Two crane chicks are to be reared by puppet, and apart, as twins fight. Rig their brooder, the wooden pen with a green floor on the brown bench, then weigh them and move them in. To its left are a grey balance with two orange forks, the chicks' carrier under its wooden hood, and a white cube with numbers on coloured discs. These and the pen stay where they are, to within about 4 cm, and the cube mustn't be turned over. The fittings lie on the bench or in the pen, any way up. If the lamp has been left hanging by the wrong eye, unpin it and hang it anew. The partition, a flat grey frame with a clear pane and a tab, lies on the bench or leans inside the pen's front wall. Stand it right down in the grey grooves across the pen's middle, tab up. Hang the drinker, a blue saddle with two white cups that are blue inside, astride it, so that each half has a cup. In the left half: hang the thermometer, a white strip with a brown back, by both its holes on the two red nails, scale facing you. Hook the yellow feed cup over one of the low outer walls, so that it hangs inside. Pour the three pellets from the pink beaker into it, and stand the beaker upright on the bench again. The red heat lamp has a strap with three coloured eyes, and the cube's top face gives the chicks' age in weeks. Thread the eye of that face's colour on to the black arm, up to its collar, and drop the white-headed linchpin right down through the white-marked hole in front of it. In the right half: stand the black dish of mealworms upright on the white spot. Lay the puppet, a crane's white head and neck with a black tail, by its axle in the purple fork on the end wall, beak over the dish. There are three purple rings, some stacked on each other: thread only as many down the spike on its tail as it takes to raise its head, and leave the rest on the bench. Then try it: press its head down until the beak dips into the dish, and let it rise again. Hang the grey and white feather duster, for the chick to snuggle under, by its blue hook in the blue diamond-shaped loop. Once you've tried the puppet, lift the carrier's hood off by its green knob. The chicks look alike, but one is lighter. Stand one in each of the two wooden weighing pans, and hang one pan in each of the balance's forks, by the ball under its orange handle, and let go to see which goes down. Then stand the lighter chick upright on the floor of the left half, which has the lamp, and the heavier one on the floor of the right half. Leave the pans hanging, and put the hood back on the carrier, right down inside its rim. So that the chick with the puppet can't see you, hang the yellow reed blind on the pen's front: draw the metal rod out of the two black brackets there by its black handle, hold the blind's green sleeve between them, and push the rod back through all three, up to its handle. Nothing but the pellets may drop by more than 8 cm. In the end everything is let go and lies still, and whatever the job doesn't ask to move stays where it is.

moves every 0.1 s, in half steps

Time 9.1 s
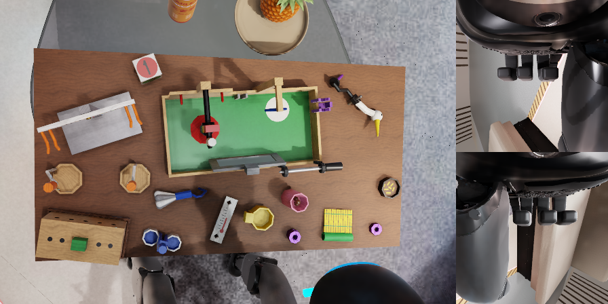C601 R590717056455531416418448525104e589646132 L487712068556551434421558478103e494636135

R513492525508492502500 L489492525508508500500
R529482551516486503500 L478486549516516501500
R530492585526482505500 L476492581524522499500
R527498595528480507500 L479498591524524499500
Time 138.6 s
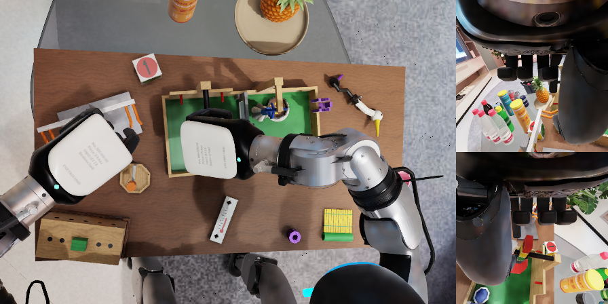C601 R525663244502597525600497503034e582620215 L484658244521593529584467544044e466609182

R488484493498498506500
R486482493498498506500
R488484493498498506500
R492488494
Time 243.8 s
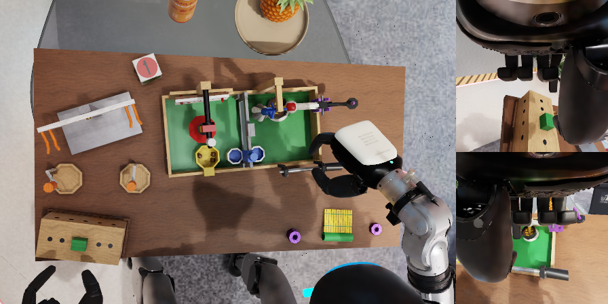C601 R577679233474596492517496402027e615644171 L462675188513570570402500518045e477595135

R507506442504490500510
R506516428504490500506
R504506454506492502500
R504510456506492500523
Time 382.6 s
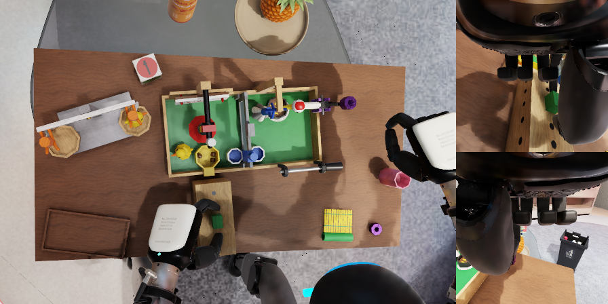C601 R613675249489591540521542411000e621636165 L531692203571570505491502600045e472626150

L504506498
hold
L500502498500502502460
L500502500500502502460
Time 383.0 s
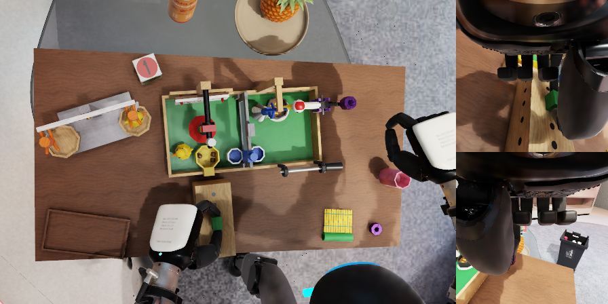C601 R613675249489591540521542411000e621636165 L531693203570571505491502600025e472626150

L500500500500502500479
L500500500500502500481
L500500498500500500481
L500500498500500500481
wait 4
L500476500
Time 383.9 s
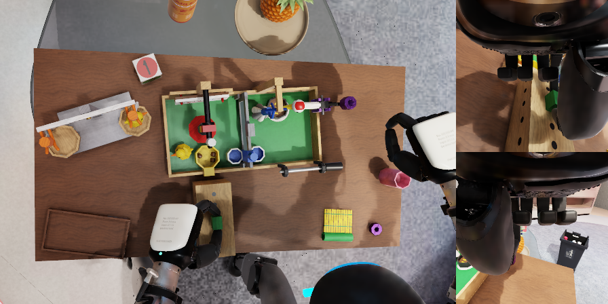C601 R613675249489591540521542411000e621636165 L531692203570571505491502600025e472625149

L500452502
L494444496502494500490
L488448491502488500490
L473456475502478502490
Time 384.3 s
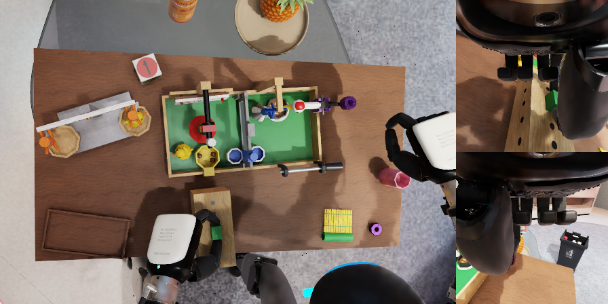C601 R613675249489591540521542411000e621636165 L529685199569572506487504599025e470618146

L458456470502472504490
L447456475504466504490
L441452485508464502490
L456462498508472500490
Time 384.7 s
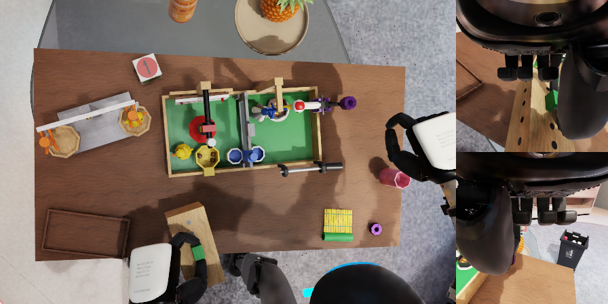C601 R613675249489591540521542411000e621636165 L519679192564575519468503595025e472604140

L450468503508468500490e523456473
L436474499504462502490e527456471
L446482497502470502490
L442484503502468502490
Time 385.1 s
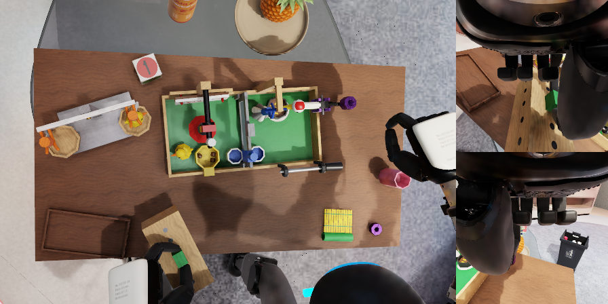C601 R613675249489591540521542411000e621636165 L510675192559575531453501588025e476597136

L430484504502462502490
L440490499500466502490
L436492501500466504490
L426492504500460504490
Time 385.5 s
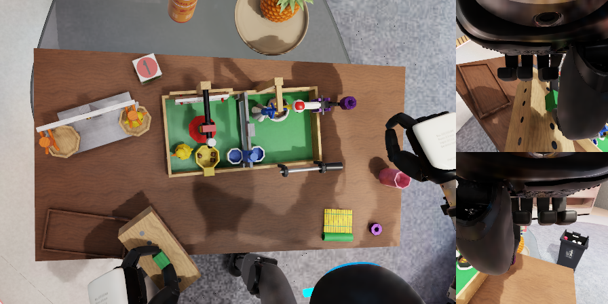C601 R613675249489591540521542411000e621636165 L501673193551575542437500578025e478594134

L436496501500468504490
L432500501500466504490
L422502502498460504490
L432502501498466504490
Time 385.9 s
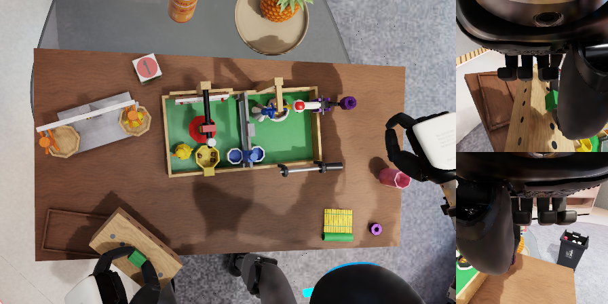C601 R613675249489591540521542411000e621636165 L491672194542575552423499564025e480593133

L428508500496464504490
L420512502496460504490
L432512499496466504490
L432518499494466504490
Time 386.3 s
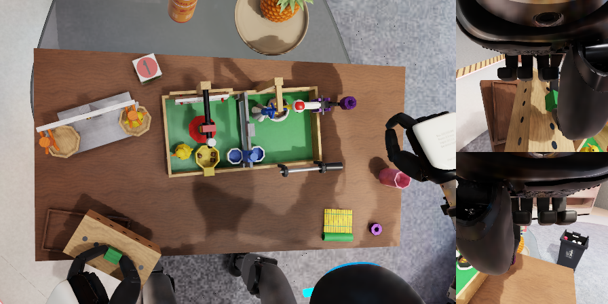C601 R613675249489591540521542411000e621636165 L481674196531575558413499548025e480596132

L426522500494462506490
L434520497494466506490
L441524491494470506490
L447524491494474504490
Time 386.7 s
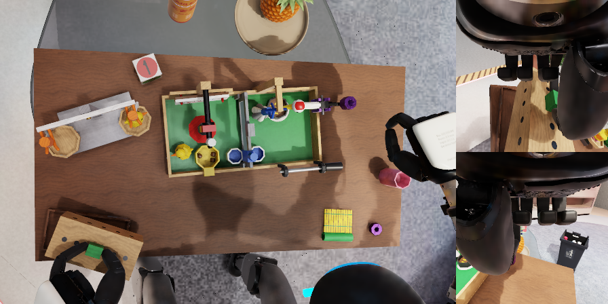C601 R613675249489591540521542411000e621636165 L472677197520576562405499532026e479601131

L448526493494476506490
L451522488492478506490
L461516488494482506490
L469514488494486506490
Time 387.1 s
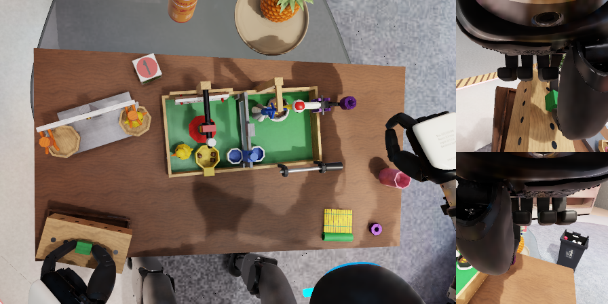C601 R613675249489591540521542411000e621636165 L468681198513577562403498523026e479606132

L475516489496490504490
L480518491496492504490
L481520489496492504490
L481518489496492504490
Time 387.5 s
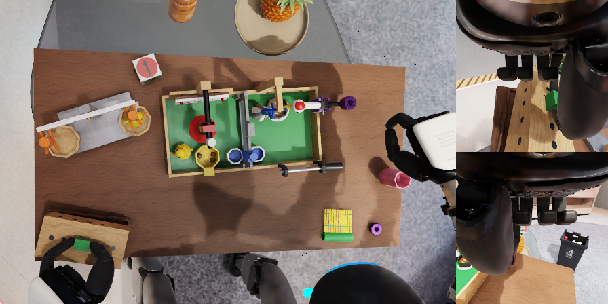C601 R613675249489591540521542411000e621636165 L466684198511577562402498520026e478609132

L481518489494492504490
L483510489496492504490
L485506487496494504490
L485502487496496504490e496494504
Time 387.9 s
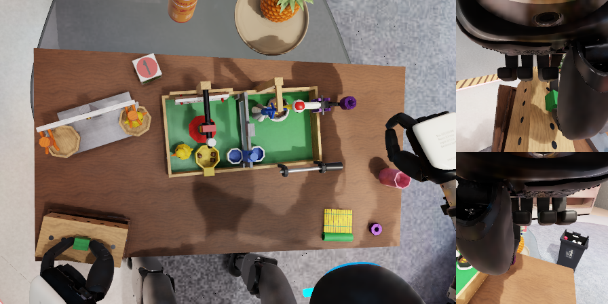C601 R613675249489591540521542411000e621636165 L466685198510578562402497519026e478611132

L485502489e494494504
L486500491
L486500491
L490500495
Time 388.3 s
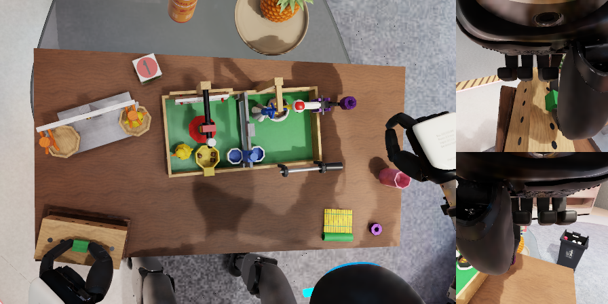C601 R613675249489591540521542411000e621636165 L465686197509579561402497518026e478611133

L490498497
L494500498
hold
hold
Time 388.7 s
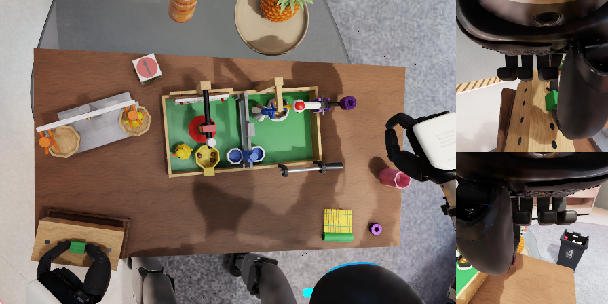C601 R613675249489591540521542411000e621636165 L464686197508579561402496517026e478611133

hold
L500504504500498500490
L498510508500496502490
L498514504
L502518496
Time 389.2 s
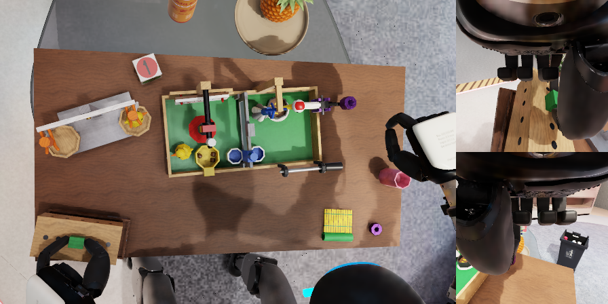C601 R613675249489591540521542411000e621636165 L464686199506578562401495516026e478613134

L506518492
L508512494
L510506496
L512504495
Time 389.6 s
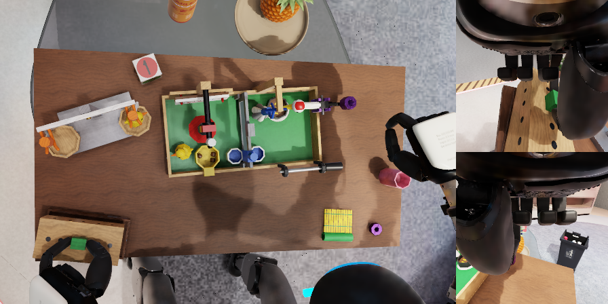C601 R613675249489591540521542411000e621636165 L464688197505579561401495515026e478614134

L512504497500500498490
L512504499500500494490
L506506504500500492490
L502508506499500488490
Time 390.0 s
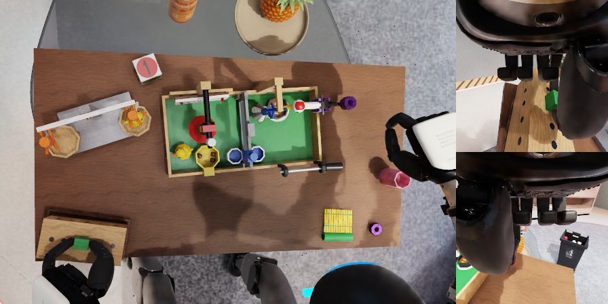C601 R613675249489591540521542411000e621636165 L465689197507579561401498514026e478615134

L499504510500500492490
L501502514
L503502512
L504502508502502500490
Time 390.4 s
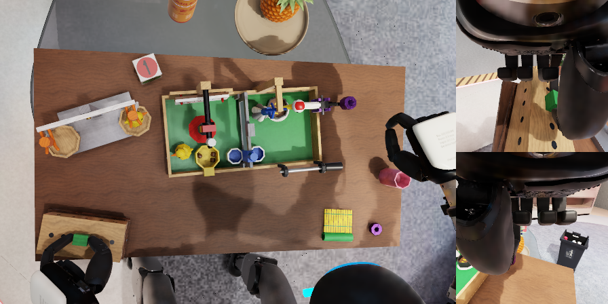C601 R613675249489591540521542411000e621636165 L465690199509579561401501514026e478615134

L502504500508500498490
L502504494516502497490
L502504492520502497490
L503506490518504497490
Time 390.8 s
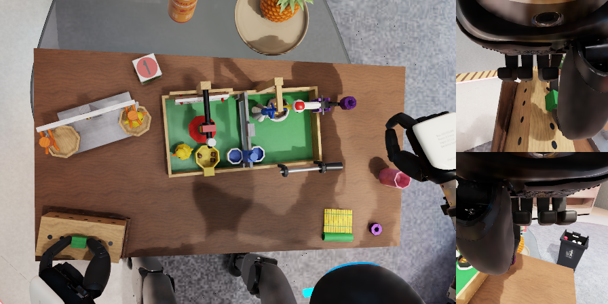C601 R613675249489591540521542411000e621636165 L464690198510574567401501513026e480616132

L506504494512504497490
L506506498506504500490
L506504498
L506504500
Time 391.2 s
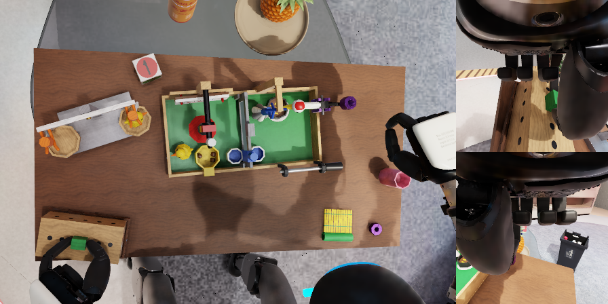C601 R613675249489591540521542411000e621636165 L464691197510571570401500514026e482616131

L506504500
L506504500
L506504500
L506504500
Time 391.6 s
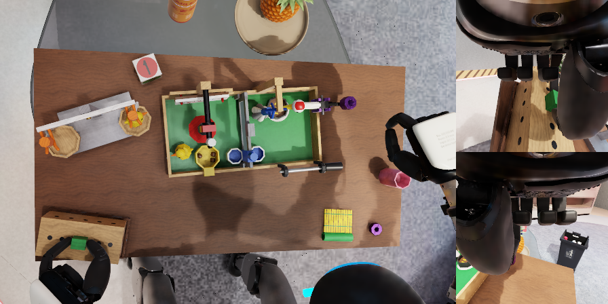C601 R613675249489591540521542411000e621636165 L464691197510571570401500514026e482617131

L506504500
L504504500
L504504500
L504502500
L504502500
L504502500
L504502500
L504502500
hold
R477502483502486494500 L502502498498500498526
R456506468501470488500 L502502498498500498526
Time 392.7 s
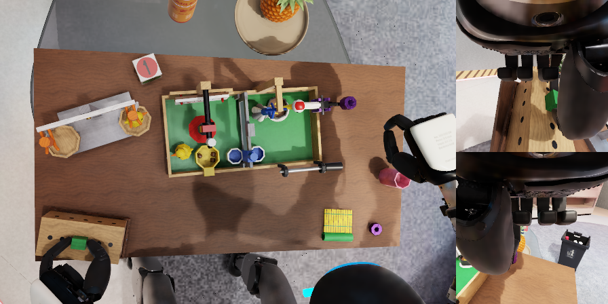C601 R611676248489591539525541412000e621636164 L465691197511571569401500515031e482617131

R442506461505460484500 L502502498500500498514
R438504459505456484500 L492496500502496502505
R438504459505456486514 L486478495
R438506457503456486509 L481460489
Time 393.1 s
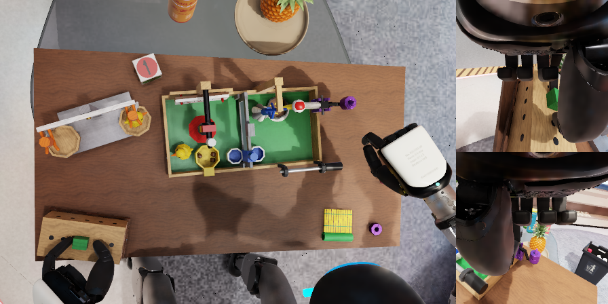C601 R601677241487591539550540423003e621634162 L465690196512572568401502515037e481615131

R444508461503462486524 L478444491
R450506464503466486523 L480438499
R452506466503468488529 L497442528504502502500
R454508466501468488522 L513446557504504502500
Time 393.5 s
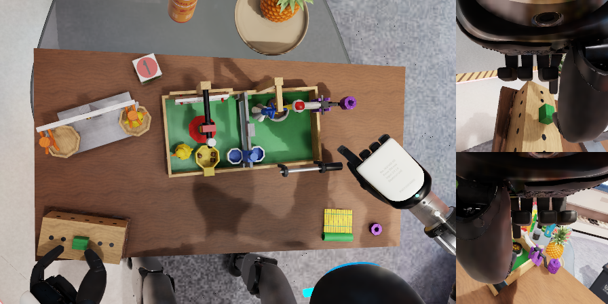C601 R592677235486591538568537437033e622634162 L464681197512572568401502516037e480607131

R465508472502474492512 L515460553
R465510472500476492506 L517472553502502502500
R462512470500474492505 L519478563502504504500
R458510468500472492500 L526478573500506504500
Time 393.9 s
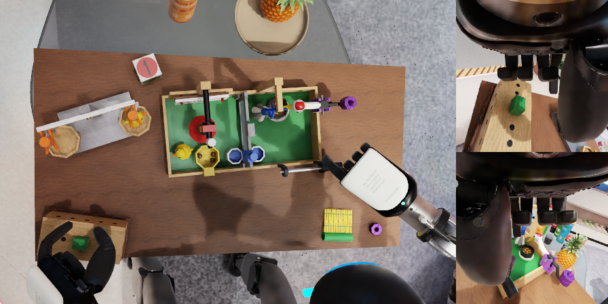C601 R586678231485592537579534449038e622633163 L469677208515571569402502520037e475609136

R469510476500480494500 L514484547
R469510476500480494500 L514494547498502502508
R465510474500478492500 L519502557500502504508
R460510468499474490500 L526506571500504504505
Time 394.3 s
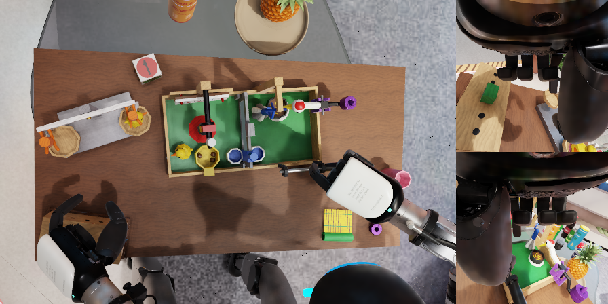C601 R580678227485592537586530460038e622633164 L474676220518570569403502523041e471616144

R471510473498480494500 L512510539e483530553
R473512473498480492500 L510520536494502504512e489530553
R466512470498478492500 L514524549496502504512
R458512466500474492500 L523526567500504502507
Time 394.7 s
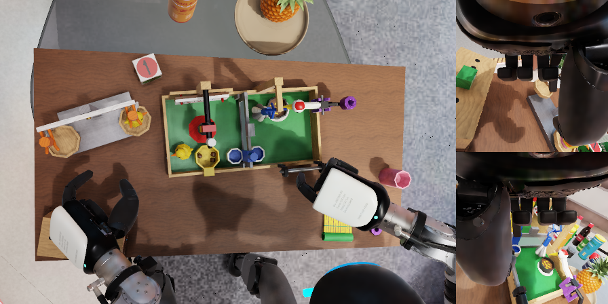C601 R574679223484592535592527472038e622632165 L479679229520571567404502526049e469624155

R473512473498482494500 L512522539
R487512483498490496500 L510526538496502504500
R498510490 L515528551498504504500
R500508494 L517528555
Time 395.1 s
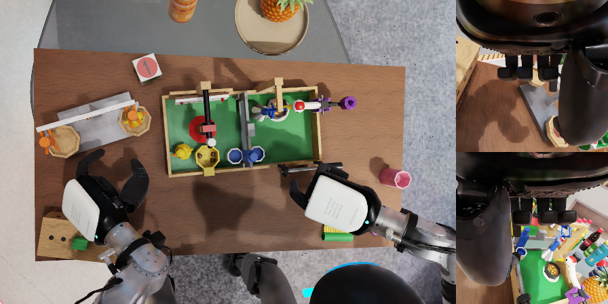C601 R572680221484592535594524478038e622632166 L483685238522573565404503529049e471631164

R498506494 L512530547500502504500e526540539
R496504494 L510524548500502506500
R498504496 L508518548502504506500
L504510538502502506500
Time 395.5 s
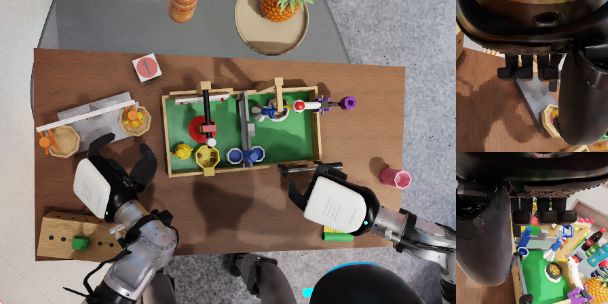C601 R572680221484593534595524478038e622632166 L487691244523574563405503531049e475637171

L502508532504502504500
L502504532506500504500
L500502532506500504500
L502498530506500502500
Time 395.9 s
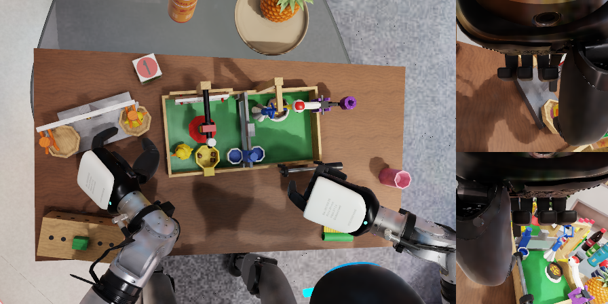C601 R572680221484593534595524478038e622632166 L488694247523575562405503532049e477639174

L501496528506500502500
L501494528508500502500
L504494530508500504500
L502492530508500504500
